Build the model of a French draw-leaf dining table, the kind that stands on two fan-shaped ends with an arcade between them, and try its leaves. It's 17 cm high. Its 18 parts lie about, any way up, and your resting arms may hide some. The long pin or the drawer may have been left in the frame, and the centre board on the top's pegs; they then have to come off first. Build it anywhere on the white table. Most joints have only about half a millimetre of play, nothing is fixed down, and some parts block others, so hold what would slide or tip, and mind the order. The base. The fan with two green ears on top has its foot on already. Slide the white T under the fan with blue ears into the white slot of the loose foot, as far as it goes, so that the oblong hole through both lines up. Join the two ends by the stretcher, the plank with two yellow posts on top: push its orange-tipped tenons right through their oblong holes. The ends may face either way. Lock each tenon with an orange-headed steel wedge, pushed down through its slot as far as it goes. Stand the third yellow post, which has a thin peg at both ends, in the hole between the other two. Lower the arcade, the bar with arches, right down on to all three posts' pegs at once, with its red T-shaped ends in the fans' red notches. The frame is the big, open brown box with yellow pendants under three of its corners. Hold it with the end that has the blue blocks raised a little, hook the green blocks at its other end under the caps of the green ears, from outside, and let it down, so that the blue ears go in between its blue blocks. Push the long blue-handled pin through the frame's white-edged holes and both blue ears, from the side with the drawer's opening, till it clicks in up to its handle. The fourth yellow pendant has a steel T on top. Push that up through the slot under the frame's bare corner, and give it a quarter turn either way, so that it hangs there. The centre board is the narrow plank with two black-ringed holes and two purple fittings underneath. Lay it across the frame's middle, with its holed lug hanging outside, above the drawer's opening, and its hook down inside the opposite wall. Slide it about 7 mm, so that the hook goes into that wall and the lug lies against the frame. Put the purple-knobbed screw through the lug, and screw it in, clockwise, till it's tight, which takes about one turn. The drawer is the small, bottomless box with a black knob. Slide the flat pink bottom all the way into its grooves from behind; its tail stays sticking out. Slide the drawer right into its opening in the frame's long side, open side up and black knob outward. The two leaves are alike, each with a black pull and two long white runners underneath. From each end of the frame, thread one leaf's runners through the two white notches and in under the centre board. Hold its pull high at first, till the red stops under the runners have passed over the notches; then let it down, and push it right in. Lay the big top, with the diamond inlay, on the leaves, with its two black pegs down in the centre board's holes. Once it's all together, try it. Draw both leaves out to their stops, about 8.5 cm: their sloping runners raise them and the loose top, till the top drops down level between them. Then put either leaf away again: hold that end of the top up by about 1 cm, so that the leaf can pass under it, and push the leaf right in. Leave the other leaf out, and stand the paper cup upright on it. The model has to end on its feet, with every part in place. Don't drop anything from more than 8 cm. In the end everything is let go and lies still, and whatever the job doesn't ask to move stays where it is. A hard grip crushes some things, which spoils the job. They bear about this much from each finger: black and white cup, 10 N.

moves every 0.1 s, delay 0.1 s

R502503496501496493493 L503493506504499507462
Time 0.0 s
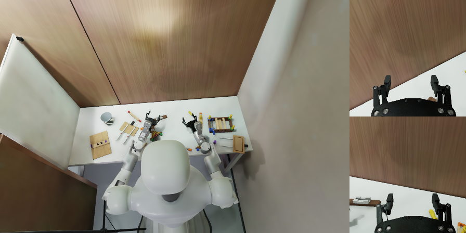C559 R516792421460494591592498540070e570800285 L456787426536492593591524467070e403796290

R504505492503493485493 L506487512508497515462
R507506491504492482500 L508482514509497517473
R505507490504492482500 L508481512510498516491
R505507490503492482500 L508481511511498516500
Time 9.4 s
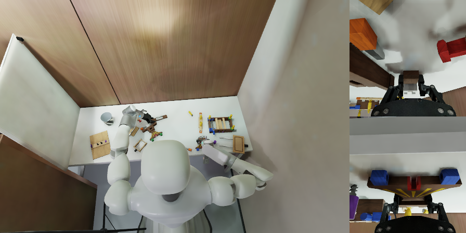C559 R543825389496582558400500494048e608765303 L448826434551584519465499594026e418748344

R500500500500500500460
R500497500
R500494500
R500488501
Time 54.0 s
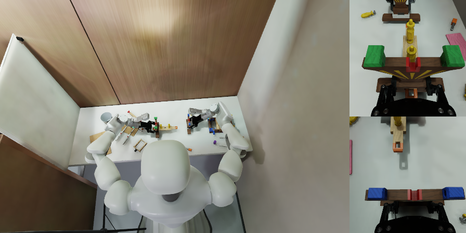C559 R518816417430571496494500600048e580749344 L461811408585552505507499400048e392739335

L517506509
Re500492502 L516506509
Re500491503 L517505507
L514504506
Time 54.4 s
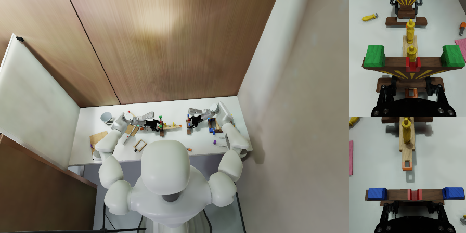C559 R518816416430571495494500600048e580748345 L468814412585552506507499400048e400743339

L511503505
L509502503
L506501502
L506502502
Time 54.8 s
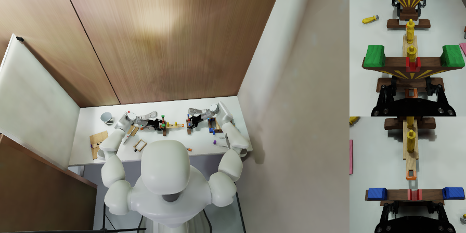C559 R518816416430571495494500600048e580747345 L472815414585552505507499400048e404745340

L506503501
L507503500
Re499493502 L506502501
Re499493502 L504501501
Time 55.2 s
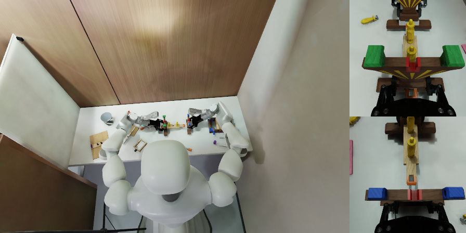C559 R518816416429571496494500600048e580746345 L474816415585552505507499400048e406746341

R502501500 L502500501
hold
hold
hold
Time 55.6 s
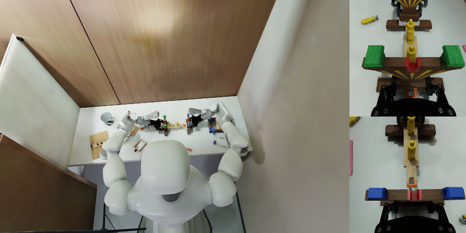C559 R518816417430571496494500600048e580745345 L475817415585552505507499400048e407746341

hold
R500499501
hold
hold
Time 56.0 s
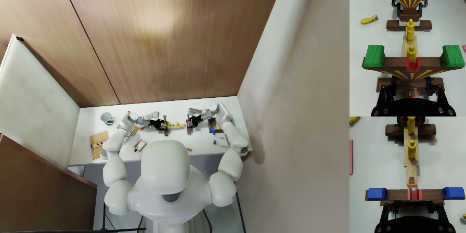C559 R518816416430571495494500600048e580745345 L475817415585552505507499400048e407746341

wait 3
R499500500500500501490
R499501500500500502490
R498502500
R497502499
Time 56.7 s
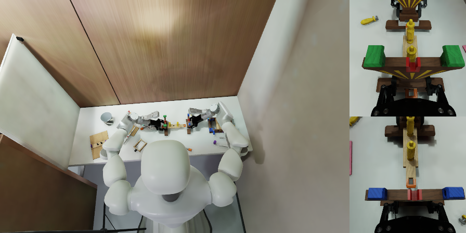C559 R518816417429570496494500600048e580745345 L475816415585552505507499400048e407746341

R495501499
R494500499
R493500499
R494500500
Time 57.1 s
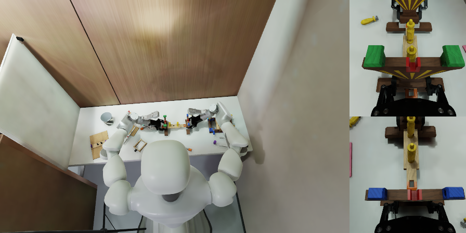C559 R516816416429570496494500600048e579745346 L475816415585552505507499400048e407746341

R494500500
R494500500e498494503
R496500500e498494502
hold
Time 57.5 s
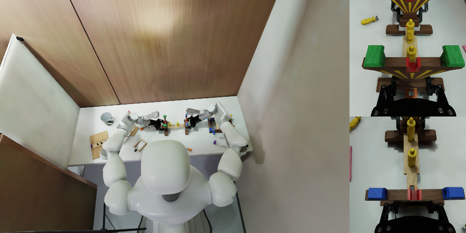C559 R514816416428570495494501600048e579745346 L475816415585552505507499400048e407746341

hold
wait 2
R495499500
R490500500
R487500499
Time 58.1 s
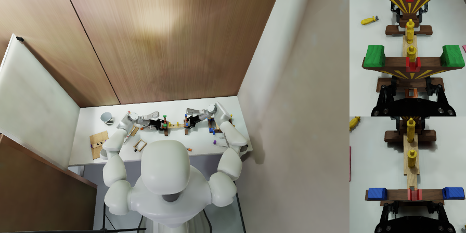C559 R513816416429570496494500600048e578744346 L475816415585552505507499400048e407746341

R487500499
R492500499
R493500499
R493500500
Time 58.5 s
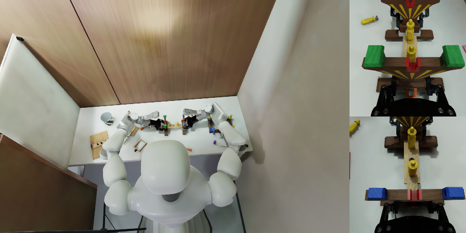C559 R509816416429570496494500600048e577744347 L475816415585552505507499400048e407746341

R492500499
R494500499
R495499499
R496499500
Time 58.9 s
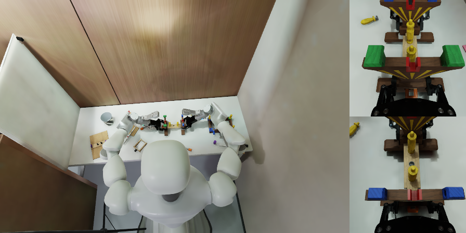C559 R507816416429570496494500600048e576744347 L475817415585552505507499400048e407746341

R496500500
R496500500
R497500500e498495502
Re498495502
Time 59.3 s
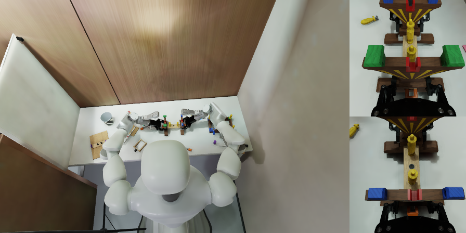C559 R505816416429570496494500600048e576744347 L475817415585552505507499400048e407746341

hold
hold
hold
R499503499 L500502500
R500506500501499499490 L500504500
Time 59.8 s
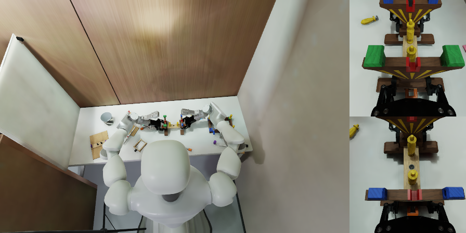C559 R505816416428570496494500600048e575743348 L475816415585552505507499400048e407746341

R500508499500500498490 L501505499501500499490
R500508498 L501506499
R500508498 L501507499
R500506498 L501507499
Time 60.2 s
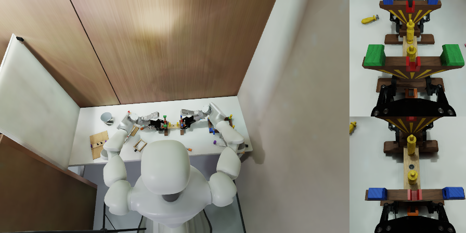C559 R505818416429571496494499600048e575743348 L475818415585552506507501400048e408747341

R500503498 L501507499
R500502499 L501504499
R500502499 L501502498
R500502499 L501501498
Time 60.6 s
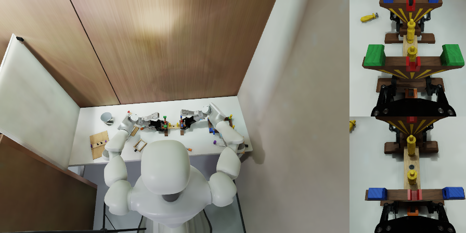C559 R505819416430571496494500600048e575743348 L475820415586551506507501400048e409749341

R499501498 L500501499
R499501498
hold
L501501499
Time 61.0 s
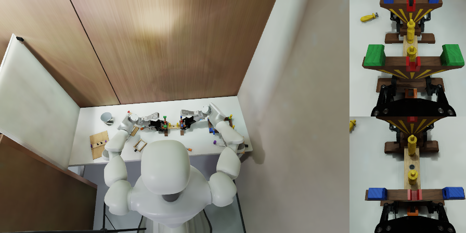C559 R505819416430571496494500600048e575743348 L475820415586551506507500400048e409749341

hold
hold
R500501500500500500517
R500501500500500500517 L501499500
R502499500500500500514 L500499500501500500517
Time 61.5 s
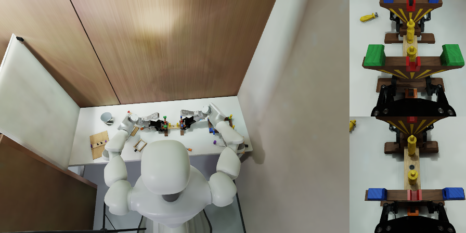C559 R505819416430571496494500600054e575743348 L475820415586551506507500400048e409749341

R504495501 L498500501501500500517
R513487502 L495499501500500501514
R519481503 L495499501
R520481504 L496499500
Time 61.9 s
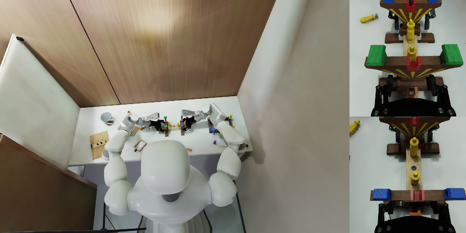C559 R506818415429571495493500600063e576743348 L475820415586551506507501400063e409749341

R511488503 L496500500
R505495503 L492497500
R502498502 L488495500
R502498502 L487494500
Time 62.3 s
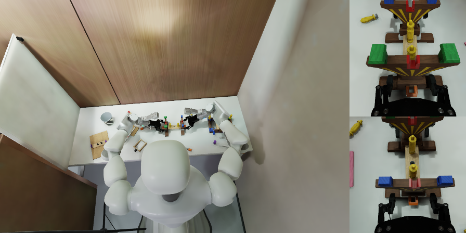C559 R511813416430571496494500600063e579740347 L473818415586551506507501400063e408748341

R501498502 L490496499
R501498502 L491497499
R501498502e499493502 L492497500
R501499501e498493502 L492496500
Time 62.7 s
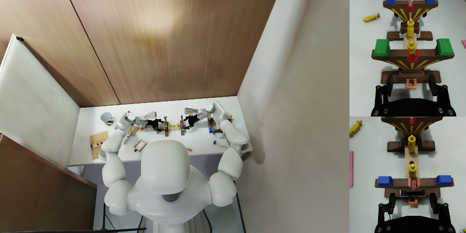C559 R511813416429571496494500600063e579740347 L470816415586551506507501400063e405746340

L492496500
L493498500
L496500499
L498501499
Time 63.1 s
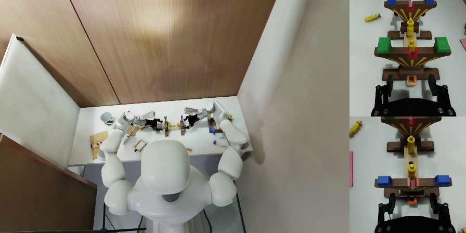C559 R511813416430571496494500600063e578739347 L468815415586551506506501400063e404746340

L498501500
L498501500
L498501500
L498500501
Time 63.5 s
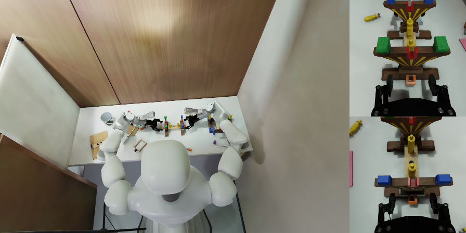C559 R511813416430571496494500600063e578739347 L468815415586551506506501400063e404745340

hold
hold
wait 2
R505502499504498496466 L485502500500496501467
R510503499507496493466 L470503500499492502467
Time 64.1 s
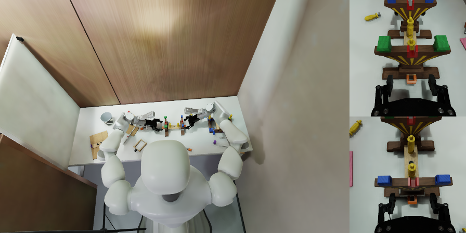C559 R511813416430572496494499600058e579738347 L467815415585552507508501400058e402745339

R514503499508496492478 L461504499499491503477
R511502499506498495494 L476502498500494502494
R510501499506497496500 L477502498499494502500
R511501500508496494500 L470503498499492503500
